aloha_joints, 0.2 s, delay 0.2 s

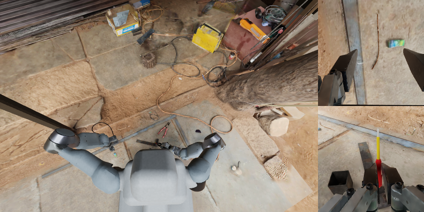R joints -15 51 -106 83 44 42 22, 272 -15 102, 39 83 -39, 90 -44 -3, 8. L joints -46 -32 146 -107 -58 20 5, 248 396 141, -1 0 -100, -92 -40 1, 59. Camera 39 -10 1528, 41 -2 -91, -3 -100 1
[-0.798, -0.561, 2.543, -1.865, -1.020, 0.354, 0.086, 0.58, -0.260, 0.889, -1.849, 1.456, 0.775, 0.739, 0.386, 0.08]

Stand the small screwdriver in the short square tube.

[-0.798, -0.561, 2.543, -1.865, -1.020, 0.354, 0.086, 0.59, -0.351, 0.874, -1.736, 1.408, 0.679, 0.751, 0.360, 0.00]
